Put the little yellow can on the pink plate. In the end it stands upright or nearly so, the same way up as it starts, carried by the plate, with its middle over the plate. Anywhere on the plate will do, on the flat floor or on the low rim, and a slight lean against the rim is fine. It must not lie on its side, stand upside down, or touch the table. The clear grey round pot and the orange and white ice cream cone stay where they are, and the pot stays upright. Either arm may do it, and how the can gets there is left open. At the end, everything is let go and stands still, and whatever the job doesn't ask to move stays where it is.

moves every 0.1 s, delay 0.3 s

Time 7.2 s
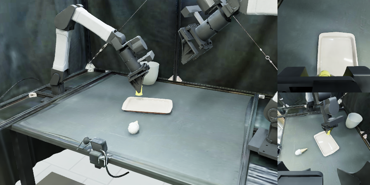C522 R544563479442567547562499579075 L501614524553585492484501401029

L510502490499504498490
L509496493499503498490
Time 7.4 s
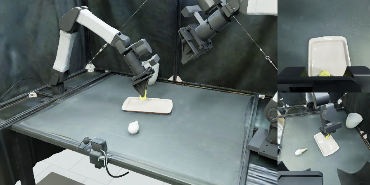C522 R544563479442567547562499579075 L505616517552585489477501403029

L509493494499503497490
L509492495499502497490
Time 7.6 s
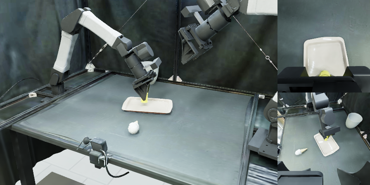C522 R544563479442567547562499579075 L505619515551585488475501403029

L508493495499503498490
L508493495499503498490
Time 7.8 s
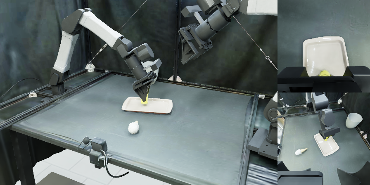C522 R544563479442567547562499579075 L506619515551585488475501403029

L506494496499502498490
L502498497
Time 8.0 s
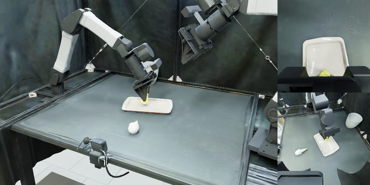C522 R544563479442567547562499579075 L506619515552585487475501403029

hold
hold
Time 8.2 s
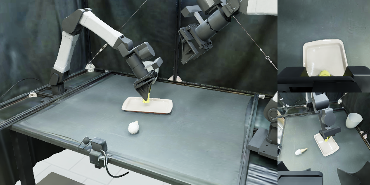C522 R544563479442567547562499579075 L508618514553584487474501403029

hold
L500506500
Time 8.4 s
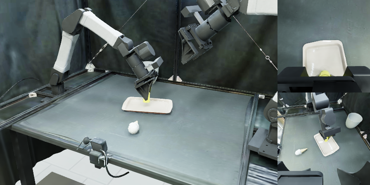C522 R544563479442567547562499579075 L508617514553584486473501404029

L500511500
L498515501
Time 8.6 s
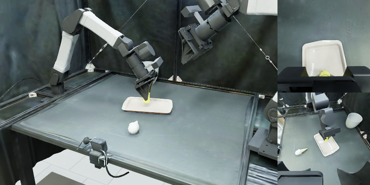C522 R544563479442567547562499579075 L508617514553584486473501404029

L494519502
L491519503501500504490
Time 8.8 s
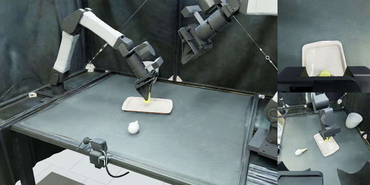C522 R544563479442567547562499579075 L509617513554583485473500404029

L488519504502500505490
L488517504502500504490
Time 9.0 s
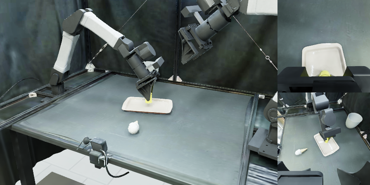C522 R544563479442567547562499579075 L510618513556582485473500404029

L489514504501500504490
L489513504501500504490
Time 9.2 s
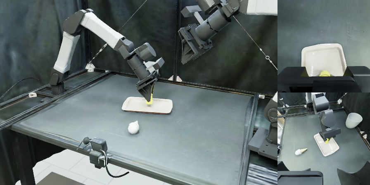C522 R544563479442567547562499579075 L511619513556582485473500404029

L489513504501500504490
L489513504501499504490
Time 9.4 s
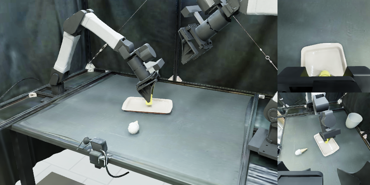C522 R544563479442567547562499579075 L511619513556582485473501404029

L491510504501499503490
L495505503
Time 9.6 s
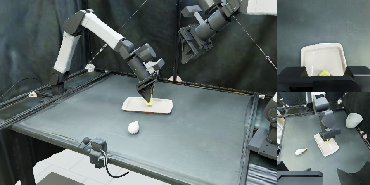C522 R544563479442567547562499579075 L510620513555582485473500404029

L498502502
hold
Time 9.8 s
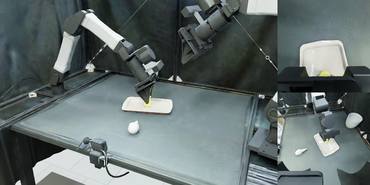C522 R544563479442567547562499579075 L509622513553583485473500404029

hold
L500500501501500500540
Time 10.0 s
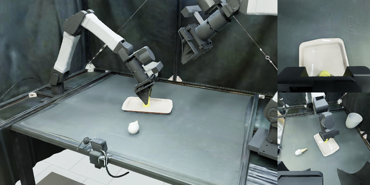C522 R544563479442567547562499579075 L508622513553584485473500404029

L500500501500500500540
L500500501500500500540
L500499501500500500522
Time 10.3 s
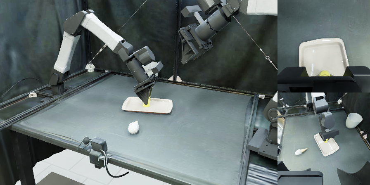C522 R544563479442567547562499579075 L508622513553584485472500404030

L501498500
L502498500
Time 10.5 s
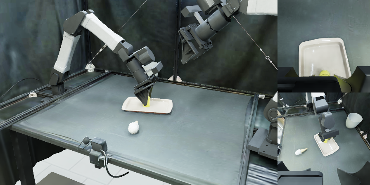C522 R544563479442567547562499579075 L508623514552584485472500404062

L502498500
L502498500
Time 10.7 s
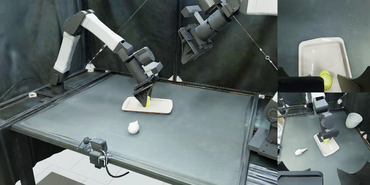C522 R544563479442567547562499579075 L507623514552584485472500404073

L494479502
L487459504
L489439503
L500420500498500492500
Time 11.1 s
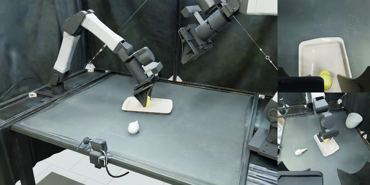C522 R544563479442567547562499579075 L507623514551584485472500404073

L511431497497500489500
L513452497497500489500
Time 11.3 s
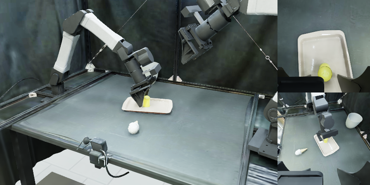C522 R544563479442567547562499579075 L501622515545588487472500404073

L507474498498500493500
L504484499499500496500
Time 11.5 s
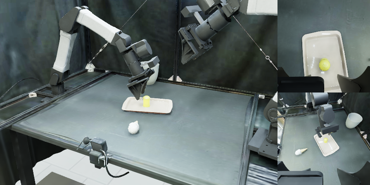C522 R544563479442567547562499579075 L501612515546588487472500404073

L503484499499500496500
L504484499499500496500
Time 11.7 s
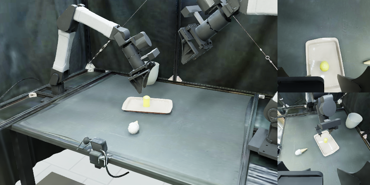C522 R544563479442567547562499579075 L502607515550586486472500404073

L504485499499500496500
L504485499499500497500
L503488499499500497500
L502492499
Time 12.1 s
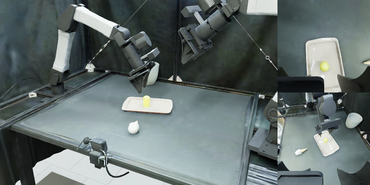C522 R544563479442567547562499579075 L502607515550585486472500404073

L501498500
hold
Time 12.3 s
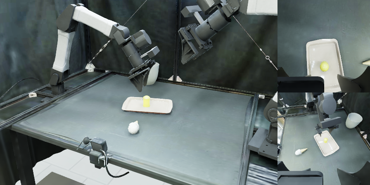C522 R544563479442567547562499579075 L503605515551585485472500404073

L500502500
L500502500
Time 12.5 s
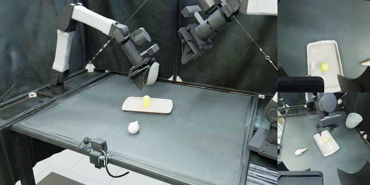C522 R544563479442567547562499579075 L503603515553584485472500404073

L500502500
L500502500
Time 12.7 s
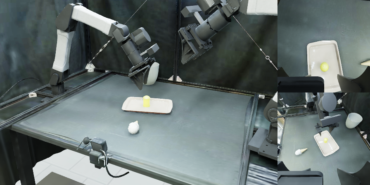C522 R544563479442567547562499579075 L503603515553584485472500404073

L500502500
L500502500
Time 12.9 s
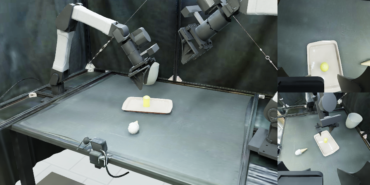C522 R544563479442567547562499579075 L503603515553584485472500404073

L500502500
L500502500
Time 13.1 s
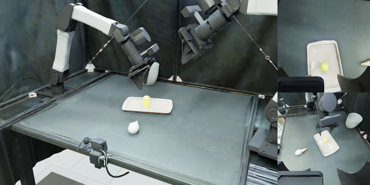C522 R544563479442567547562499579075 L503603515553584485472500404073

hold
hold
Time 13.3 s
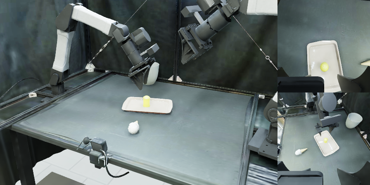C522 R544563479442567547562499579075 L503603515553584485472500404073

hold
L500502500
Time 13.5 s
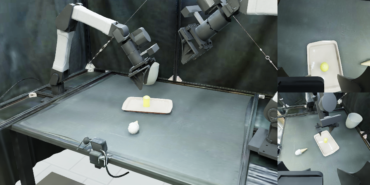C522 R544563479442567547562499579075 L503603515553584485472500404073

L500502500
L500502500
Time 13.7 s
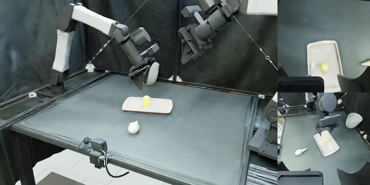C522 R544563479442567547562499579075 L503603515553584485472500404073

done
